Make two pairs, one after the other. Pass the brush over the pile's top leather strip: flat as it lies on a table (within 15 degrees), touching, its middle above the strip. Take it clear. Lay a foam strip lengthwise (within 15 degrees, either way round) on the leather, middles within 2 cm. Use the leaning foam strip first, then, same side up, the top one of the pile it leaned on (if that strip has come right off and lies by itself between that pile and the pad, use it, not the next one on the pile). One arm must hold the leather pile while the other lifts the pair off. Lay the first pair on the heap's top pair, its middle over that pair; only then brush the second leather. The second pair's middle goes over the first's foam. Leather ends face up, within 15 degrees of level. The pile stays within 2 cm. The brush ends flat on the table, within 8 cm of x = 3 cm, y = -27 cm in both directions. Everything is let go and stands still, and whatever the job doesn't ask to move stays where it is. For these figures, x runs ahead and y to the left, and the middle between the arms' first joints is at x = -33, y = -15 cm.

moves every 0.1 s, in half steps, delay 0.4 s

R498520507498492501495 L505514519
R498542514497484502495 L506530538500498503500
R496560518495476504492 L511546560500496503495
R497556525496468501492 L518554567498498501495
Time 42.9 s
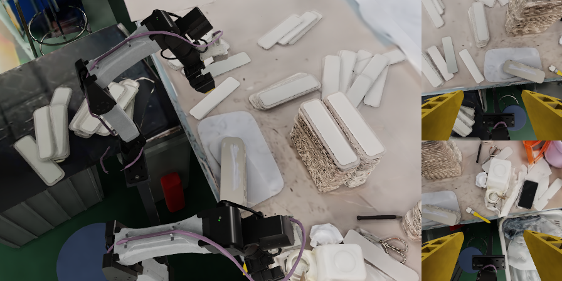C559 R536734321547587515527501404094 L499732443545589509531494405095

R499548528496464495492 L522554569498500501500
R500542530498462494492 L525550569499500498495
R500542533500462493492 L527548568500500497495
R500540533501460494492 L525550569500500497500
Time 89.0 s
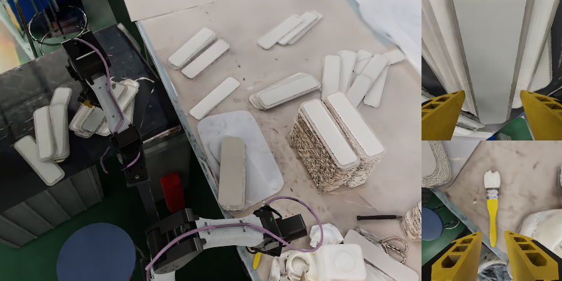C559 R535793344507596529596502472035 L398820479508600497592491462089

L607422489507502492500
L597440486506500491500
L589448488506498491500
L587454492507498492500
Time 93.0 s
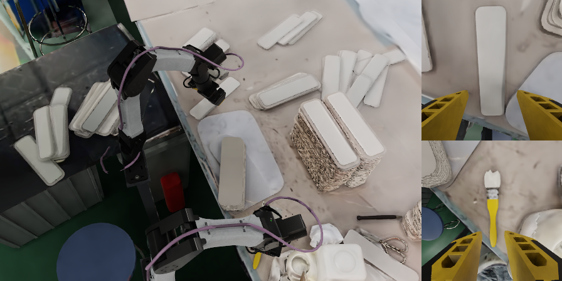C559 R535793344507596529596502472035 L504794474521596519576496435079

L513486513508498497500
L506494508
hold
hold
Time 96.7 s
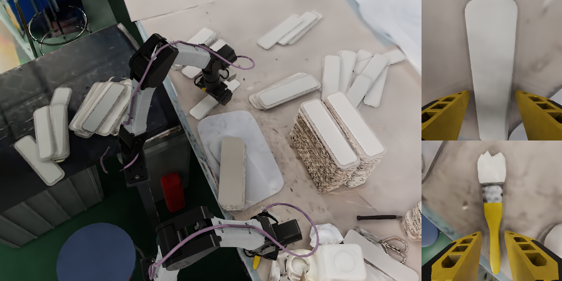C559 R535807345507596528595502470035 L509805481513598513576498435074

R500500500500502500495 L500500500500500500495
R500500500500502500495 L500498500500500500495
R500500500500502500492 L500498500500500500492
R498500501500502500492 L501498502502500499492
R498500501500500500492 L501498502502500499492
R498500501500500500492 L501498502502500499492
R498500501501500502492 L502498503502500499492
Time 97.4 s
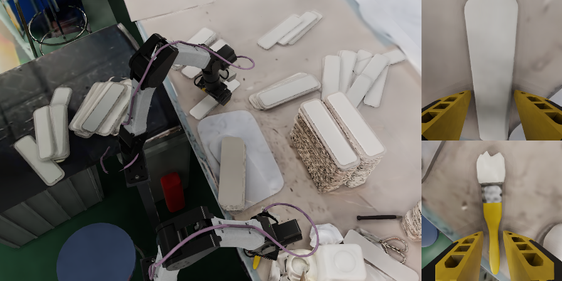C559 R535807345508596528595502469030 L509805481513598513576499435069

R497500500501500502492 L502498503502500499492
R497500500501500502493 L502498503502500499492
R497500500501500502495 L502498503502500499495
R497500500501500502495 L502498503502500499495
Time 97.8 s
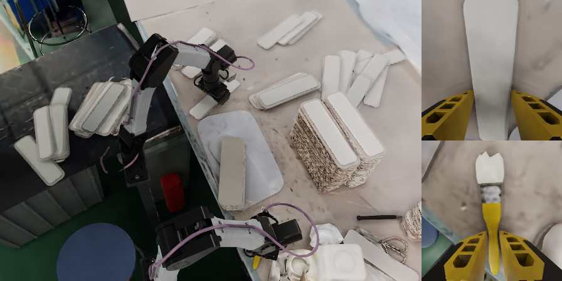C559 R536807345508596528595501469018 L509805480512598512576499435058

R498476501501500502506 L502492503502500499506
R498452501 L504486502
R496424511 L504480502
R499398521500500497500 L504472502
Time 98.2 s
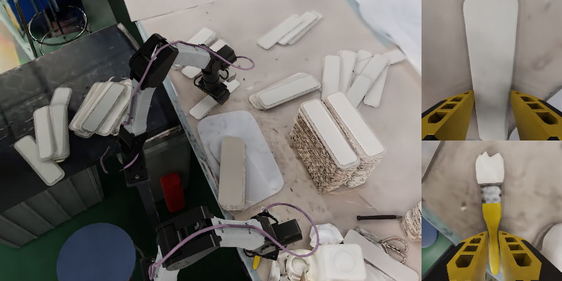C559 R536807345508596528595501469016 L509805480512598512576499435056

R502388529501500494500 L504468502
R489410548498500494500 L505460504
R475438559496500498500 L506452505502504496500
R463458571493502500500 L508446507502504496500
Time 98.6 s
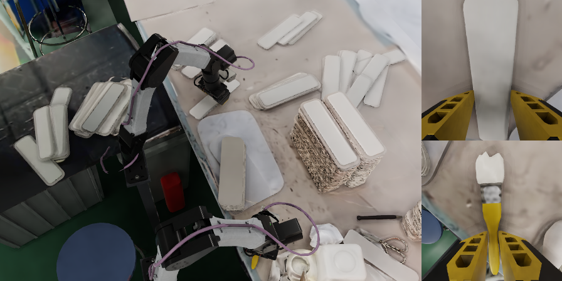C559 R534805344505596527595504469016 L509805480512598512576499435056

R470466576493504498500 L508442507504506495500
R481470577494506495500 L508440507504506495500
R484478578494508495500 L505442504504508495500
R494484552495510496500 L505450504502506496500
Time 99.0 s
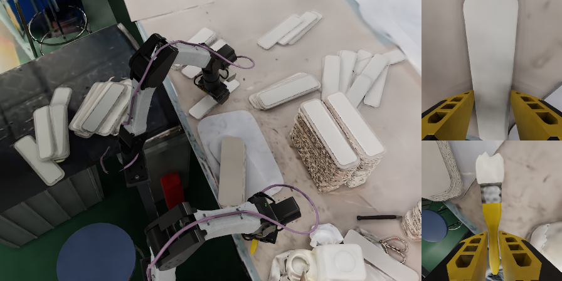C559 R532793352505596527596503471016 L508804480511599511576499435056

R493490553495510496500 L505452504502506496500
R489490558493508498500 L505450504502506496500
R485488577494506495500 L505446504504508495500
R492486562496504495500 L504450505504506495500
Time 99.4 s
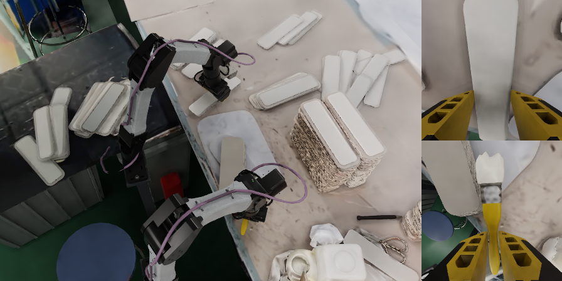C559 R525791365503597524597503474016 L509800480512599511574499432056

R492486559496506495500 L504448505504506495500
R492486562496508495500 L505448504504506495500
R488488577494506495500 L504446502504506495500
R487490563496504495500 L504450502504506495500
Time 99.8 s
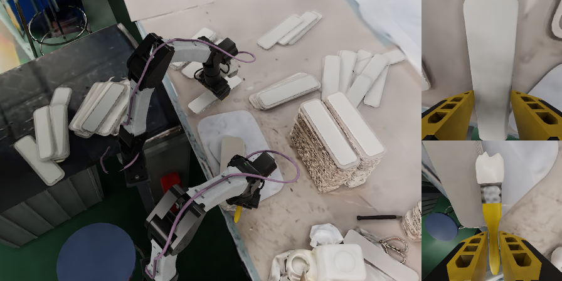C559 R520792377502598519596504474016 L509797480511599510571499430056

R490488556496504495500 L506452501504504495500
R494488545498506497500 L506454501504504495500
R496488551496506495500 L506456498504504495500
R493490550 L506456498504504495500
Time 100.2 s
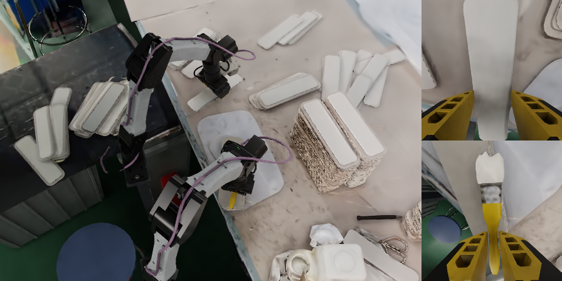C559 R517792385502599517596503473016 L509794480511599510569499428056

R493488543 L507456500502504493500
R501488524 L508460501502502493500
R506486521 L508462501502502493500
R506488521 L507462500504502495500
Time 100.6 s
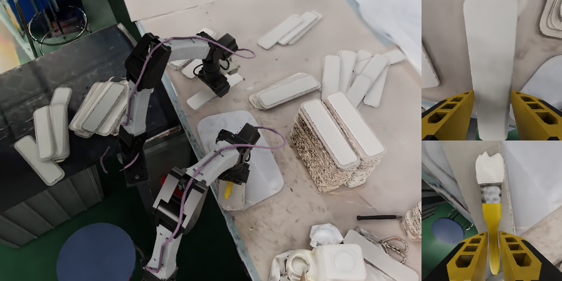C559 R514792394502599515596503473016 L508793479511599509568499427056

R505488526 L507462500505502494500
R503488528 L507462500505502494500
R502488526 L508460501505502494500
R505488526 L507462500505502494500
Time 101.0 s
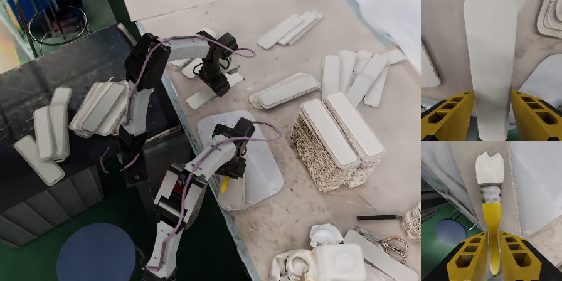C559 R511793398501599514596503472016 L508791479511599509567499426056

R506488521 L506464501504502495500
R508488517 L507464502504502495500
R510488513 L507466502504502495500
R511488512 L507466502505500494500
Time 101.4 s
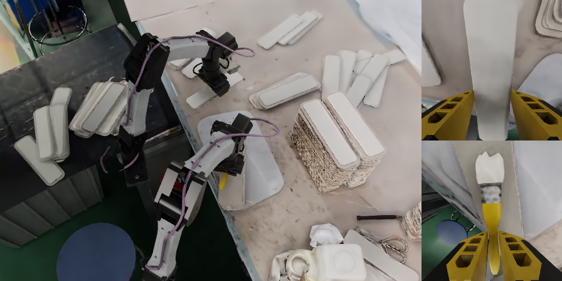C559 R510793401501599514596503472016 L508791479511599509567499426056

R511488512 L507468502505500494500
R511488512 L507470502504500495500
R510490510 L507478502
R506494505 L503492500
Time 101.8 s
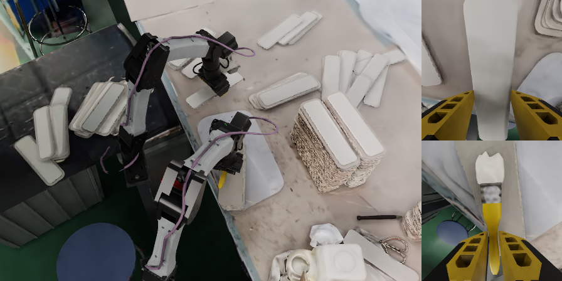C559 R509793402501599513596503471016 L508790479511599509567499426056

L499504496
L499504496
L500504497
L500504497
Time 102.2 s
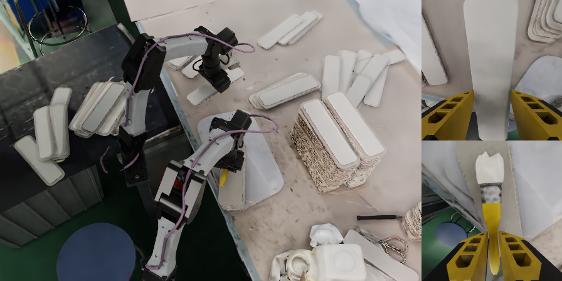C559 R511791404503599514596501471016 L509786480514598511567499425056

L500504497
L499504498
L499504498
L499504498
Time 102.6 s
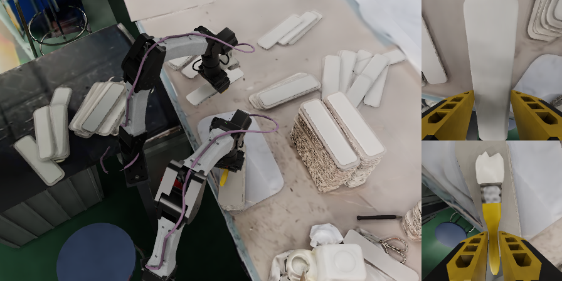C559 R511791404504599514596500471016 L509786479513599510567499425056

L499504498
L497504500
R498504494498496501508 L497504500500500500508
R497508487498494501500 L499504498
R498512481497494502500 L499504496500510500500
R497514472497494502500 L502500493502522499500
R498514464497496502500 L504498489502532499500
R498510461497496502500 L506496488500538497500
R501498459 L506494488500540497500
R506488458500498497500 L506494488500542497500
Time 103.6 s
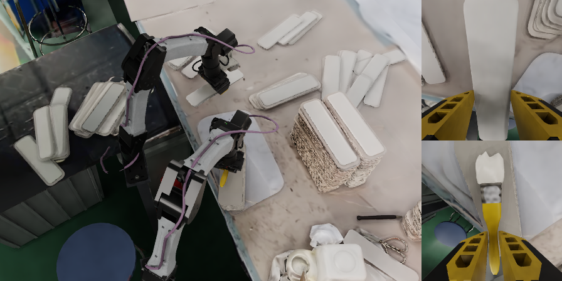C559 R510792403503599513596501472016 L508786478513599509565499424056

R504486449 L503494488502542499500
R503486448499498498500 L502496486502542499500
R502486446 L501496484500542497500
R502486446497498500500 L502496483500542497500
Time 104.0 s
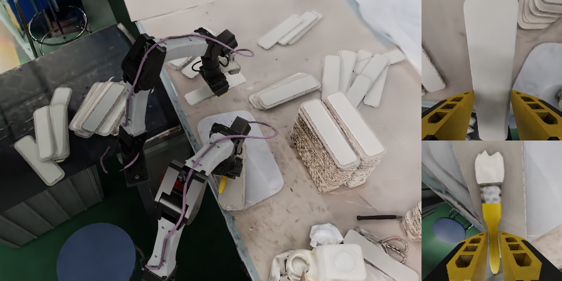C559 R509796398501600510596502473016 L508787476514599506552498415056

R502488446 L503494485500542497500
R500488444497496500500 L503494485500542497500
R499488443 L502494483499544498500
R499488443496496498500 L502494483499544498500
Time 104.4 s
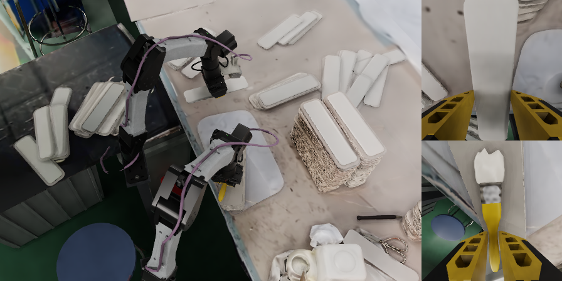C559 R509797392500600508596502473016 L508787474516599504536498407056

R498488448 L502494483499544498500
R498490454496498498500 L502494483499544498500
R499482463 L504494482499544498500
R500472470 L503494480499542498500
